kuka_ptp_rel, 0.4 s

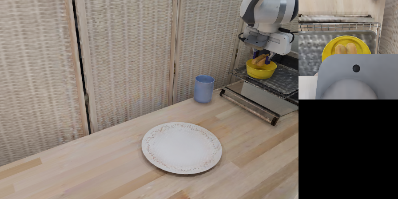R joints -30 27 -11 -106 5 136 -89, 497 -426 190, 3 -6 -100, 100 -2 3, 48. Camera -91 517 566, 73 -47 -50, -54 -84 1

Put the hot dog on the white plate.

PTP_REL {A1 -0.19, A2 0.11, A3 0.22, A4 0.12, A5 -0.14, A6 0.01, A7 0.11}
GRIP(42.8)
